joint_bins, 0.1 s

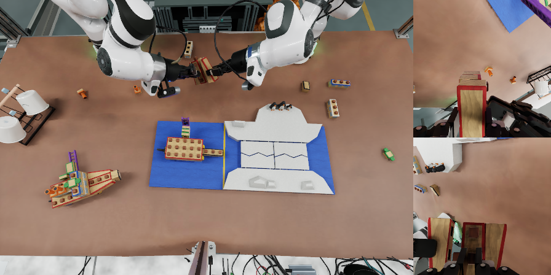R joints -23 8 65 -124 53 126 9, 325 -27 273, -37 64 -67, -15 -75 -64, 13. L joints -43 -4 0 -134 -70 131 -37, 321 37 288, -22 -75 -62, 74 -54 40, 31. Camera 826 30 936, -33 -2 -94, 0 100 -2

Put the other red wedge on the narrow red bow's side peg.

128 128 128 128 128 128 128 0 128 128 128 128 128 128 128 0
